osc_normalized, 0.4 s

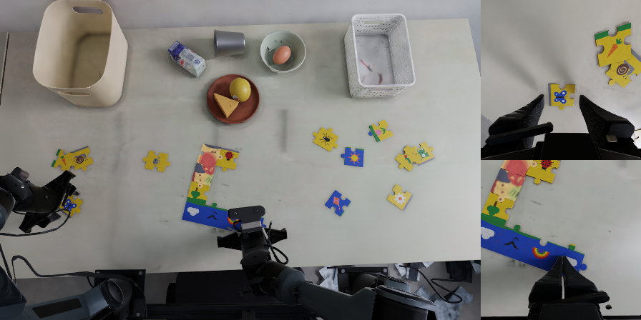R 156 -20 16, 39 6 -92, 10 -99 -2, 0. L 219 457 27, 0 0 -100, 82 -58 0, 67. Camera 156 7 834, 21 -1 -98, -1 -100 0

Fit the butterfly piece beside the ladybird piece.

[-0.003, 0.002, 0.000, 0.000, 0.000, 0.000, 1.00, -0.002, 0.002, -0.050, 0.000, 0.000, 0.000, -0.35]
